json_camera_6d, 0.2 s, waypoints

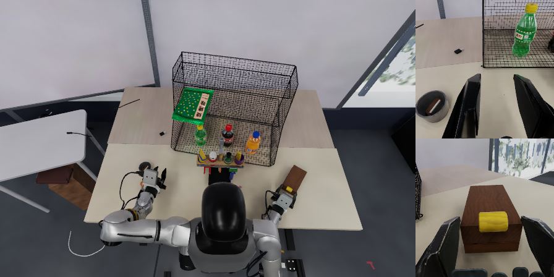R 359 227 1016, 59 -64 50, 81 50 -31, 59. L -196 130 956, 20 -66 73, 98 18 -11, 30. Camera 1027, -1 -55 -83
{"right": {"position": [0.359, 0.227, 1.016], "rotation": [0.045, -0.587, -0.809, 0.809, 0.496, -0.315], "gripper": 0.059}, "left": {"position": [-0.196, 0.130, 0.956], "rotation": [0.052, -0.732, -0.679, 0.978, 0.175, -0.114], "gripper": 0.030}}

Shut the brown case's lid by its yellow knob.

{"right": {"position": [0.356, 0.222, 1.001], "rotation": [0.045, -0.589, -0.807, 0.810, 0.495, -0.315], "gripper": 0.081}, "left": {"position": [-0.196, 0.130, 0.956], "rotation": [0.051, -0.732, -0.679, 0.978, 0.175, -0.115], "gripper": 0.031}}
